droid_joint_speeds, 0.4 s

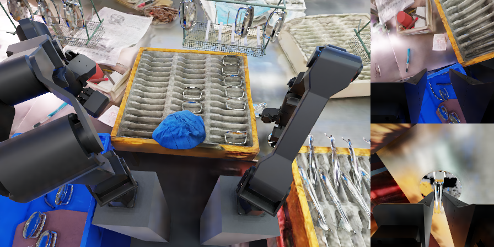R joints -29 142 78 -34 10 -93, 293 -356 41, -22 -8 -97, 89 -42 -16, 10. L joints 35 72 45 -37 3 61, 243 321 292, 39 22 -89, -37 -85 -37, 36. Camera -118 -1 737, 54 3 -84, 6 -100 1

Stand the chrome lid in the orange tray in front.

[0.01, -0.10, 0.02, -0.12, 0.00, 0.01, 0.97, 0.00, 0.00, 0.00, 0.00, 0.00, 0.00, 0.58]
